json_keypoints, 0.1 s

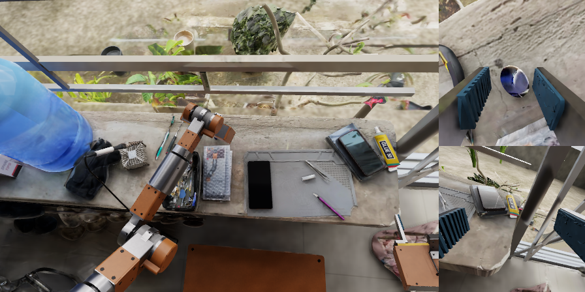R 392 -401 143, 94 -1 -35, 10 -96 27, 88. L 664 155 26, 23 -10 -97, -41 -91 0, 41. Camera 304 33 870, 34 12 -93, 8 -99 -10
{"right": {"points": [279.3, -400.2, 184.5, 386.7, -349.3, 127.9, 397.0, -452.6, 157.6]}, "left": {"points": [636.8, 167.1, 142.1, 651.6, 126.6, 25.9, 676.8, 182.7, 25.9]}}

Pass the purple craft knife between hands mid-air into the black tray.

{"right": {"points": [278.8, -401.6, 182.7, 386.1, -350.8, 126.1, 396.4, -454.1, 155.8]}, "left": {"points": [636.9, 167.2, 156.0, 651.8, 126.3, 39.9, 676.9, 182.7, 39.7]}}
